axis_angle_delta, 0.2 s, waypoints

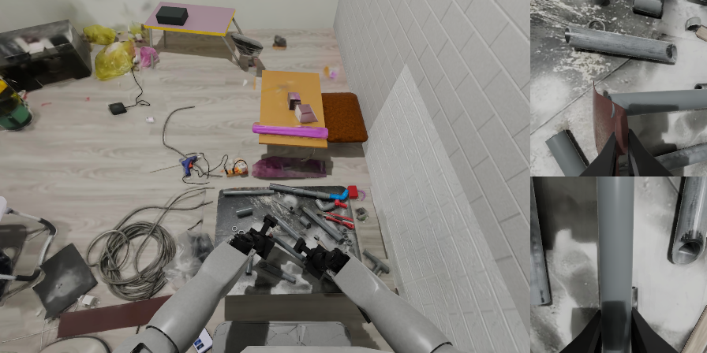R 385 -97 61, 23 34 -91, 84 -55 0, 21. L 446 51 111, 34 -40 -85, -60 -79 14, 9. Base. Camera 160 58 1083, 50 1 -86, 1 -100 0

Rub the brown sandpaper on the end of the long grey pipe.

right rotation: 0.92 -0.33 0.22 0.1; gripper: 0.0
left position: 2.0 -1.1 1.5; rotation: -0.44 -0.90 -0.03 0.9; gripper: 0.0
base: 0.0 0.0 0.0
